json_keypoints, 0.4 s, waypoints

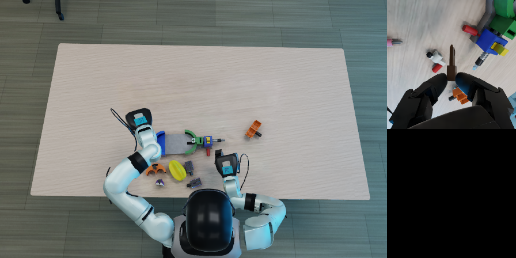R 268 -76 114, 40 -10 -91, 81 50 30, 12, tips -10 73 124, -9 92 122, -47 42 56. L 354 231 261, 1 1 -100, 98 18 1, 0, tips 8 78 122, 8 84 125, 46 40 54. Camera 59 57 1200, 30 0 -95, 3 -100 1
{"right": {"points": [220.3, -64.0, 223.2, 254.8, -84.0, 109.0, 280.5, -68.3, 118.4], "thumb": [-9.7, 73.0, 123.9], "index": [-8.7, 91.8, 121.9], "middle": [-46.9, 42.3, 55.6]}, "left": {"points": [352.4, 229.7, 380.7, 363.5, 233.1, 260.8, 343.9, 229.4, 260.5], "thumb": [7.9, 77.7, 121.8], "index": [7.8, 84.4, 125.0], "middle": [45.8, 39.6, 54.1]}}

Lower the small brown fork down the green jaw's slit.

{"right": {"points": [235.2, 1.9, 232.0, 312.4, -31.7, 145.9, 321.3, -14.1, 149.5], "index": [-8.7, 92.0, 122.0]}, "left": {"points": [352.5, 229.7, 380.9, 363.7, 233.0, 261.0, 344.0, 229.3, 260.8], "thumb": [7.9, 77.9, 121.6], "index": [7.8, 84.5, 125.1]}}
